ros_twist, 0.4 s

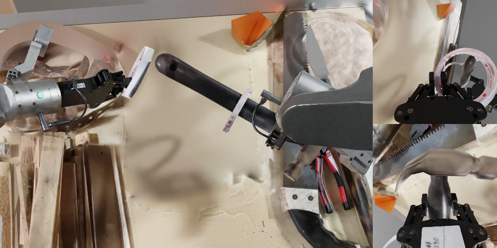R 383 -161 147, 22 -6 -97, -73 66 -20, 37. L 518 90 138, 19 -85 -49, 11 -48 87, 10. Camera 122 57 983, 33 -7 -94, -20 -98 0

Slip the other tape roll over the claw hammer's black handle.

right_twist: {linear: {x: 0.000, y: 0.000, z: 0.000}, angular: {x: 0.00, y: 0.00, z: 0.00}}
right_gripper: {position: 0.000}
left_twist: {linear: {x: 0.048, y: -0.045, z: -0.010}, angular: {x: -0.13, y: 0.50, z: 0.53}}
left_gripper: {position: 0.000}
